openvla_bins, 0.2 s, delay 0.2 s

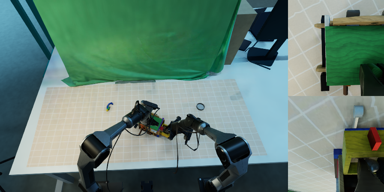R 138 197 1033, -44 31 84, -44 74 -50, 18. L 19 148 1006, 14 34 93, 90 34 -26, 14. Camera 1027, -2 -56 -83

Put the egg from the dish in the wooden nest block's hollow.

128 128 128 128 128 128 7 128 128 128 128 128 128 0
